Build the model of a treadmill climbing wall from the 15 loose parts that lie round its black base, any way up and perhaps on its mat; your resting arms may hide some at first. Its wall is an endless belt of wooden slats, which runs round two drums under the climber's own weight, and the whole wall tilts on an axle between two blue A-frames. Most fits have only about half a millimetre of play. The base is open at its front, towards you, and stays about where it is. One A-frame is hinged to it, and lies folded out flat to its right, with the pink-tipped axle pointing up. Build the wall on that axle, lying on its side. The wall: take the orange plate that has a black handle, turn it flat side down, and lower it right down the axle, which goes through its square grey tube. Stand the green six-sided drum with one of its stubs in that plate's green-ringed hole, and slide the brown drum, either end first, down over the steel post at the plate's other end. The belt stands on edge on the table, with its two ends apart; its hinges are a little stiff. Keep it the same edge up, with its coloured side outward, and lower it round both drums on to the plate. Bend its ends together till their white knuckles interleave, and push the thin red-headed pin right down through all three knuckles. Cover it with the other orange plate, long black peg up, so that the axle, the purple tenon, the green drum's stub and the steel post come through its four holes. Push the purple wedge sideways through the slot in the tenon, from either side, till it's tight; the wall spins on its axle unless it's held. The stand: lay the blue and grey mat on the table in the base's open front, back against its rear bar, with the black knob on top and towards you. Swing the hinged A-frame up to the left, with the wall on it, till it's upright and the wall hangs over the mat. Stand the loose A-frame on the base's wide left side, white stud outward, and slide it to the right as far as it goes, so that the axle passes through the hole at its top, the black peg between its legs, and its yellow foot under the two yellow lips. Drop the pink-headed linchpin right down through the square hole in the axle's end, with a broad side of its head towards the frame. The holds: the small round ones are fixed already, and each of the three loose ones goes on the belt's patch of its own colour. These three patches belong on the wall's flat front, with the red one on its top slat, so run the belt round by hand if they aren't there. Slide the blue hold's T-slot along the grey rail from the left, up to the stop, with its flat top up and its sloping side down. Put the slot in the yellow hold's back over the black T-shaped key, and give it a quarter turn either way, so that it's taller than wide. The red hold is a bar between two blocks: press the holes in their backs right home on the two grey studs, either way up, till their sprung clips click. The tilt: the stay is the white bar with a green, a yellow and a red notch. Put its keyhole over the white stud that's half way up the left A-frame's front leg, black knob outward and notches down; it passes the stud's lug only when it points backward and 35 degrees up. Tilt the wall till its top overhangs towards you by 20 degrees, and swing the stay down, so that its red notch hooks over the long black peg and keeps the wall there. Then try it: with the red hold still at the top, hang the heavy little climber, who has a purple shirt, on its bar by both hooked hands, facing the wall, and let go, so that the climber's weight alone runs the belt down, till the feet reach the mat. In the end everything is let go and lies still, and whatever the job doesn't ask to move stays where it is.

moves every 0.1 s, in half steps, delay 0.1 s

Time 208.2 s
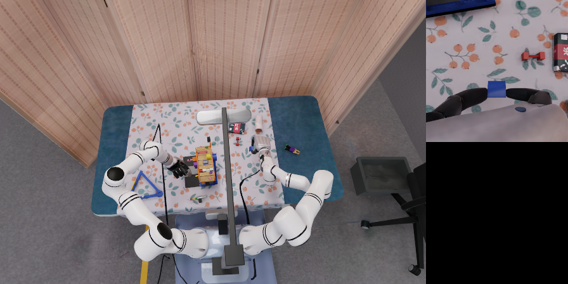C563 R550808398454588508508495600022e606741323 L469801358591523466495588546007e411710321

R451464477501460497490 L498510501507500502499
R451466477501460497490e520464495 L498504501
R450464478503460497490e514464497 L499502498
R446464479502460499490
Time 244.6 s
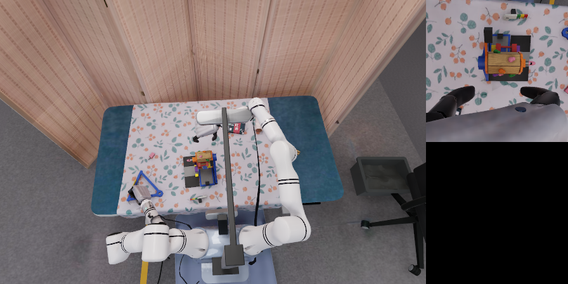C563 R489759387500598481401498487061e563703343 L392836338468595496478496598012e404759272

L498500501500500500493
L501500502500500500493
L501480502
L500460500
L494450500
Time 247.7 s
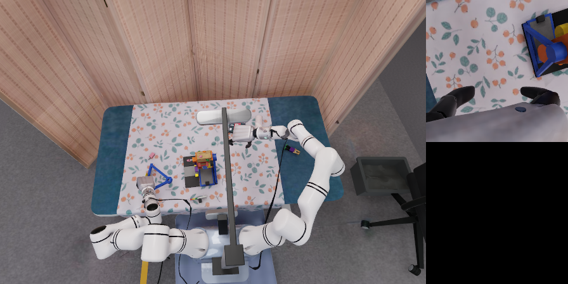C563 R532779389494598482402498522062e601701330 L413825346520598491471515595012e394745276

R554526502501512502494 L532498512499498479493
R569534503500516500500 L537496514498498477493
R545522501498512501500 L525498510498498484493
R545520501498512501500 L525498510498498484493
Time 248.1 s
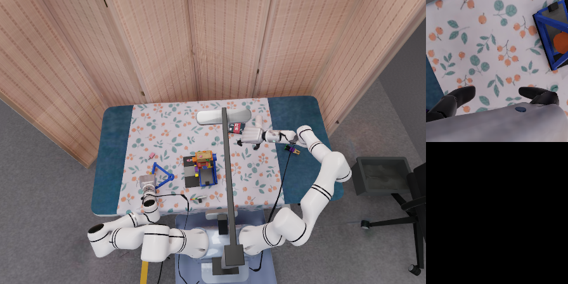C563 R542784390492598483405498530058e607704326 L418824348533594491471520594012e393743277

R556524503500514500500 L531498510497496480493
R569534503500516500500 L534496513498496477493
R545522501500512500500 L524498508498498484493
R545522501498512501495 L522498509498498484493
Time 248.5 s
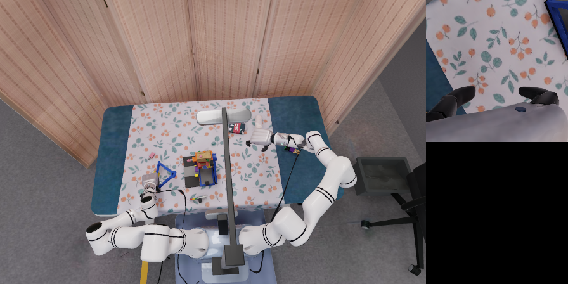C563 R554789390491598484408498539058e612707323 L424824350546588490472525593012e393741278

R552526503501512502495 L530498513499496479493
R567534504500516500500 L535496515498496477493
R545522501498512501500 L524498508498498484493
R517508500 L532496512499496479493
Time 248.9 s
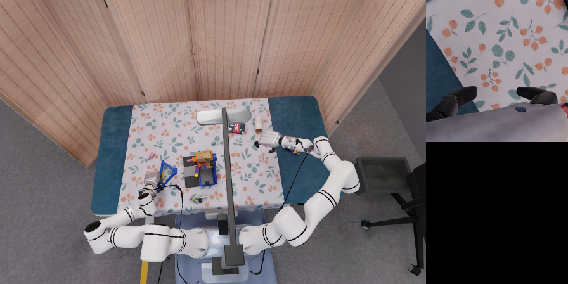C563 R565794391489598484412498547053e615710319 L429823352558581490473530592012e392739279

L547496517497494467493
L554496521497494463493
L554494521497494463493
L556494520497494463493
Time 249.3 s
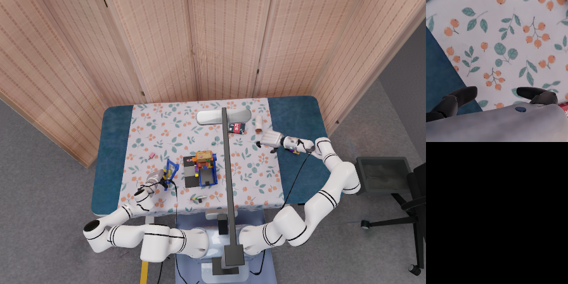C563 R566795391489598484412498548053e615710319 L438823355574566492477537590012e392738280

L556492520497494461493
L556494520497492461493
L558494520497492463493
L538498510498498477493
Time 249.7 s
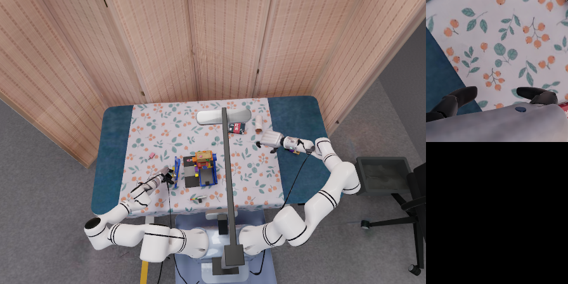C563 R566795391489598484412498548053e615711319 L448822359590544496482545588012e392738282

L535498509499498479493
L536498511498496477493
L538498510498496477493
L525498506499498485493
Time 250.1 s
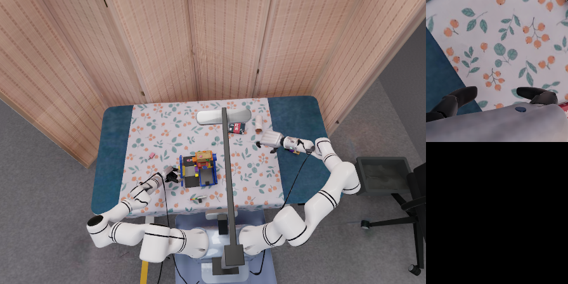C563 R566795391489598484412498548052e615711319 L455821361595530498487548587012e393739284

L520504503499500492493
L518508504
L520510501501500496493
L517510500
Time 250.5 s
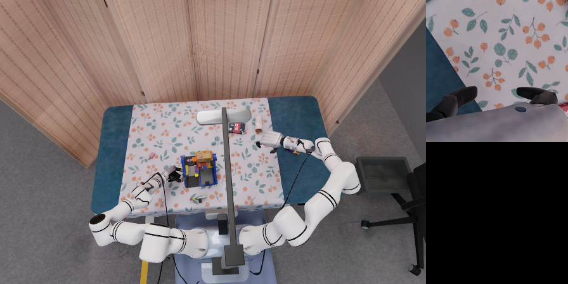C563 R566795391489598484412498548052e615711319 L458822362597525498489549587012e394741286

L513510502499500496493
L512510504
L514508504499500496493
L513504500
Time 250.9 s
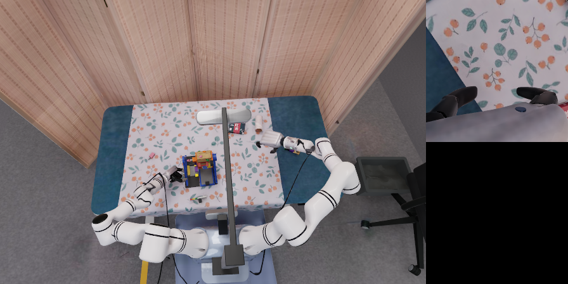C563 R566795391489598484412498548052e615711319 L460824363597523498490549586012e395744286

L506502500
L506500498
L504500499
L504500499
L504500499
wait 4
L502504499
L504510499502498499493
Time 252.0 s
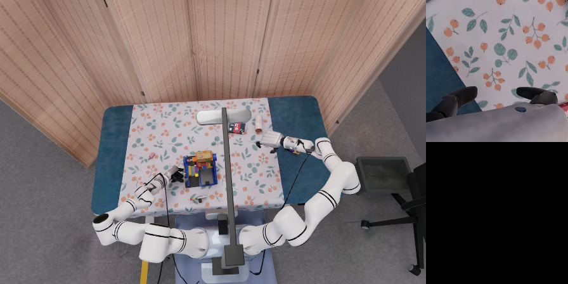C563 R566795391489598484412498548052e615711319 L461825363598522498490550586012e396745287

L504510499e508520487
L503508501
L501504504
L503502503
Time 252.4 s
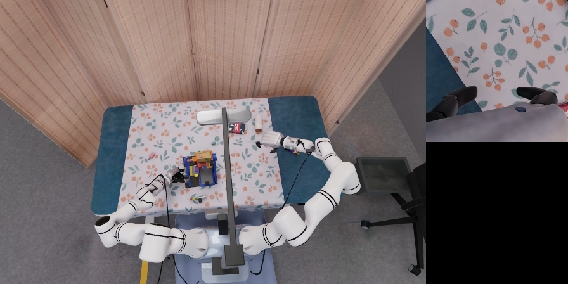C563 R566795391489598484412498548052e615711319 L463826362598521499490549587012e397747285

L505502502
L506502500
L504502499
hold
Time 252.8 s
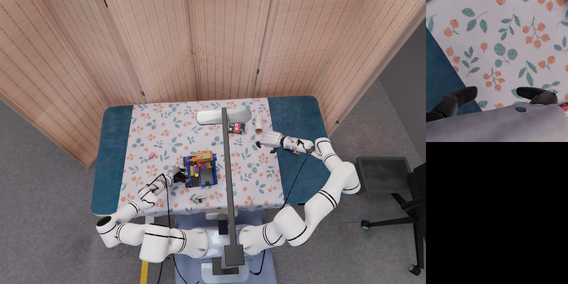C563 R566795391489598484412498548052e615711319 L464826363598521499490549587012e398749285

hold
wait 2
L498500501501500502514
L498500501501500502505
hold
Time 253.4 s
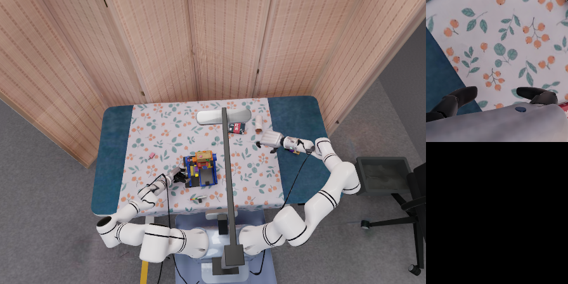C563 R566795391489598484412498548052e615711319 L464826363598522499490549587012e398749285

hold
hold
hold
L496498499500500500517
L494496500500500500517
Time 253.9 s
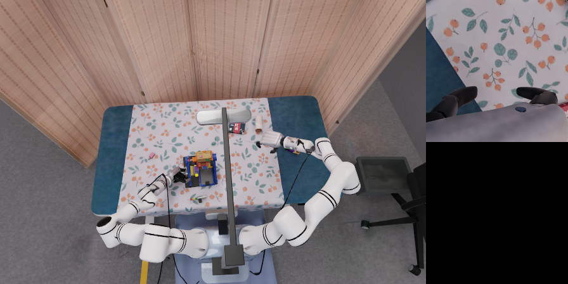C563 R566795391489598484412498548052e615711319 L464826363598522499490549587014e397749285

L475492502504500499514
L460488506508500499509
L462492520521500499525
L478494529532500499523
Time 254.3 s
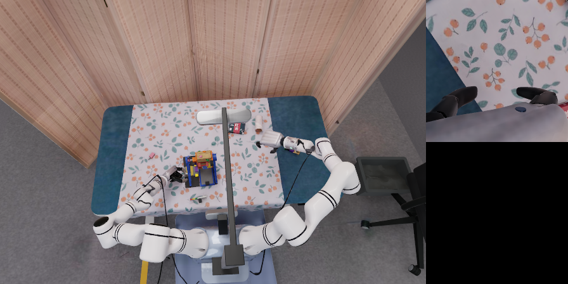C563 R566795391489598484412498548052e615711319 L458825364598522500490544589031e396747283

L491492533537500497532
L491490535538500495524
L497494520522498496512
L500494517518500498524
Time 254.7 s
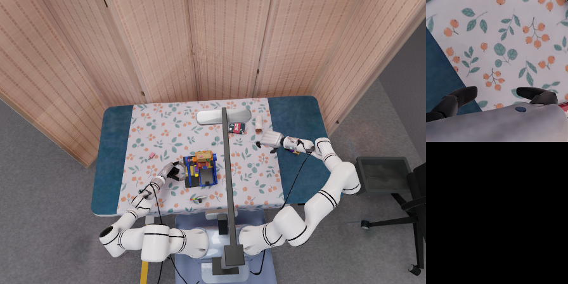C563 R566795391489598484412498548052e615711319 L455824370598520505490522597065e401755277

L497492520523500498523
L494494519523500498513
L500494513514500497505
L505496509508500499512
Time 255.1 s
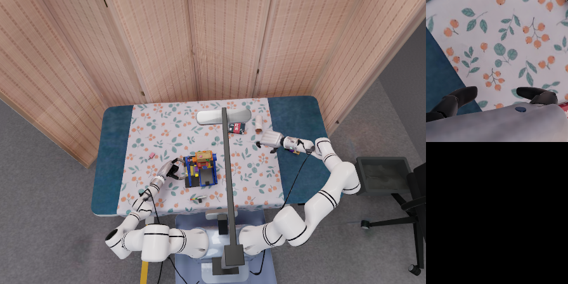C563 R566795391489598484412498548052e615711319 L454823373598518508490509599085e405760275

L512496509508500499511
L513496508508500499507
L513498508506500500500
L512496509506500498500
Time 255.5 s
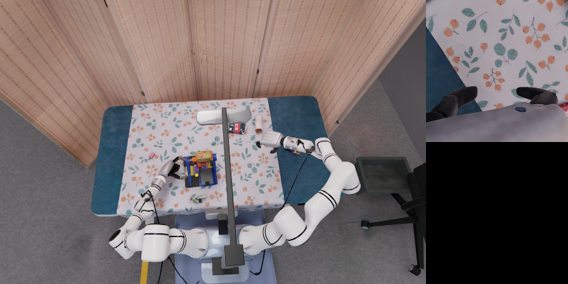C563 R566795391489598484412498548052e615711319 L456823375598518509490503599093e407763275

L506498504
L503498503
L503498501
hold
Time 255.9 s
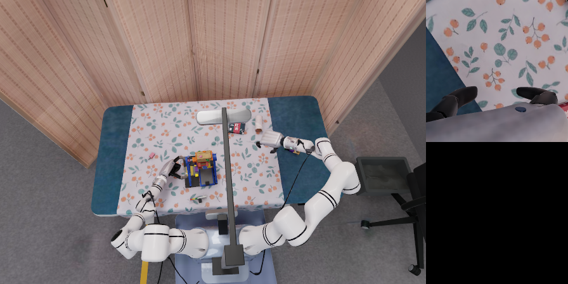C563 R566795391489598484412498548052e615711319 L457823376598517510490502599093e409764275

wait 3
L507498502
L511498502
L513500502
L511502500
L511502500
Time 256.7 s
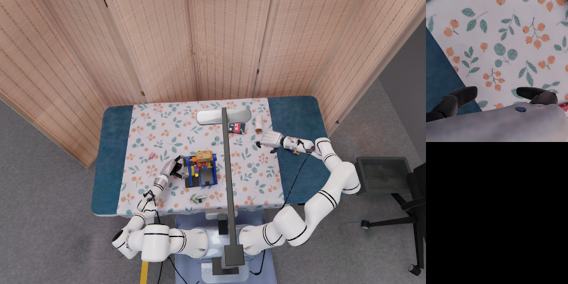C563 R566795391489598484412498548052e615711319 L459822376598517509490501600093e409765275

L511500500
L511500500
L511500500
L511502500
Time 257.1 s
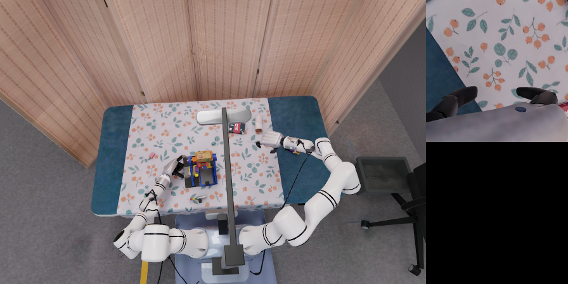C563 R566795391489598484412498548052e615711319 L462822377598517509490501600093e411766275

L511502500
L509502501
L506502500
L506502500
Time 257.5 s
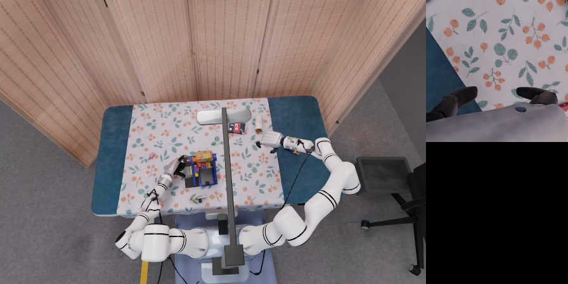C563 R566795391489598484412498548052e615711319 L464822377598517509490501600093e412767275

L508500499
L510500499
L500500500
hold
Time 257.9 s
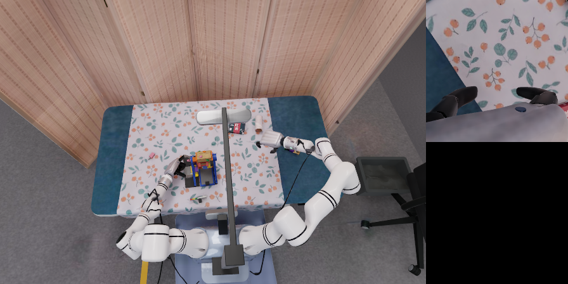C563 R566795391489598484412498548052e615711319 L464823377598517510490501599093e413768274

hold
hold
hold
L473496495
L444492492
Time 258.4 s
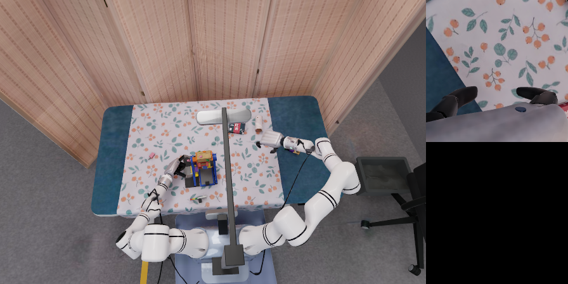C563 R566795391489598484412498548052e615711319 L464822377598517509490501600093e411766275

L439478503490496508500
L453462512478496516500
L467456516476494517486
L469466515478492516486
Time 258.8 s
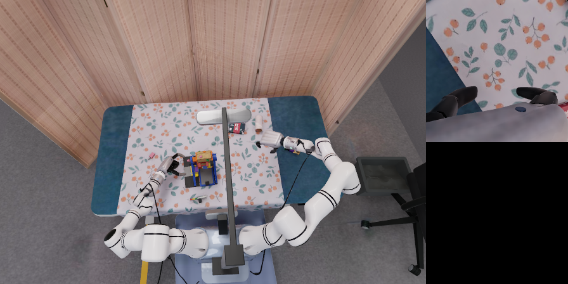C563 R566795391489598484412498548052e615711319 L455816378597523509488510599093e403758276

L479474512483494512474
L481476511487496511479
L479472512487494511476
L475466513488492513483
